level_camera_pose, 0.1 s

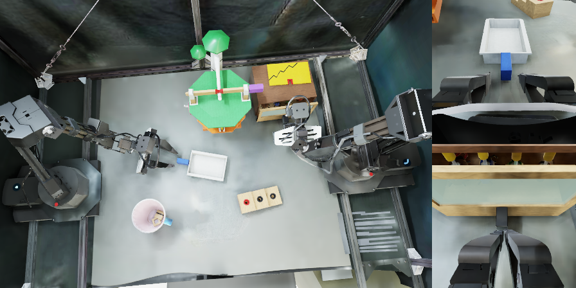R 236 990 358, -9 75 65, 99 0 13, 0. L -161 992 244, 87 46 -17, -19 -1 -98, 38. Camera 1019, -1 96 28, 100 1 0
R559747340491575565599500513000 L460748311587546483481499402038

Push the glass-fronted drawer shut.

R558747342491575565599501513000
